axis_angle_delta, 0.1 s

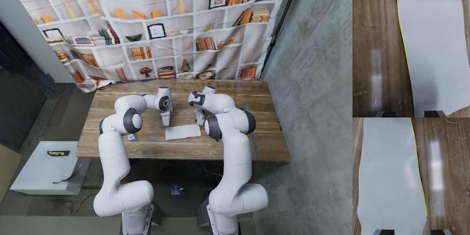R 570 -125 41, -43 27 -86, 90 0 -44, 29. L 559 89 27, -50 -8 -86, -87 2 50, 23. Camera -131 18 1225, 53 1 -85, 1 -100 0

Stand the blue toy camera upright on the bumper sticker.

right position: -0.2 0.1 0.0; rotation: 0.57 -0.69 0.44 0.1; gripper: 3.2
left position: 1.0 -1.0 1.2; rotation: -0.24 0.94 -0.23 2.4; gripper: 2.4
